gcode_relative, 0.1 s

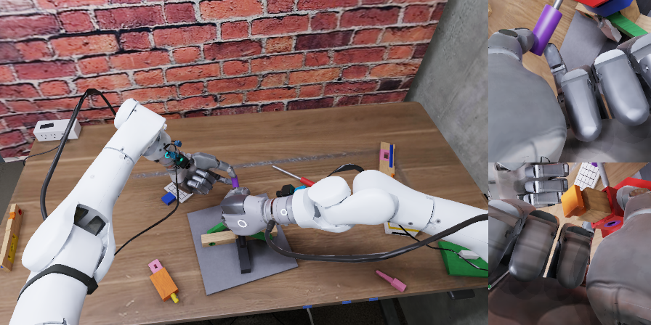R 495 9 174, 86 2 -52, 1 -100 -1, 25, tips -56 -148 230, -55 -183 230, -26 -147 133, -5 -150 127, 11 -158 120. L 582 12 170, -48 -86 -18, 4 19 -98, 13, tips -68 157 214, -68 179 215, -34 149 119, -14 153 120, 4 157 115. Camera 41 66 873, 64 -10 -76, -15 -99 0

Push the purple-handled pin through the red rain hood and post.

T1 G91 G1 X0.0 Y0.0 Z0.0 A0.0 B0.0 C0.0 S0.0
T2 G91 G1 X-0.7 Y0.6 Z-0.2 A-0.2 B0.7 C-0.3 S0.0
